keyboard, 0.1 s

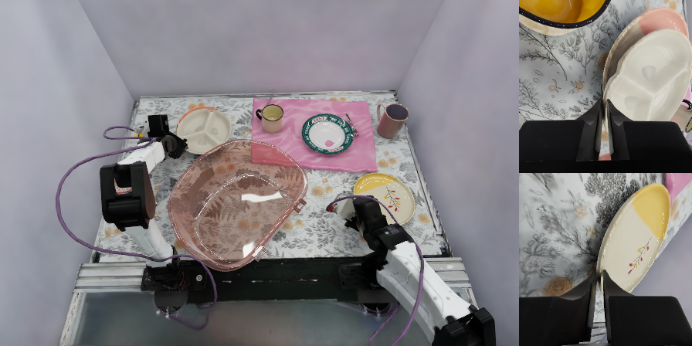R 338 919 362, 12 77 63, 49 -60 63, 7. L -305 887 637, -6 76 64, 56 -51 66, 4. Camera 952, -2 86 51, 100 3 0

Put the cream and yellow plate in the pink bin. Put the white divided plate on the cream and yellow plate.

R> x7 L> r1 x4
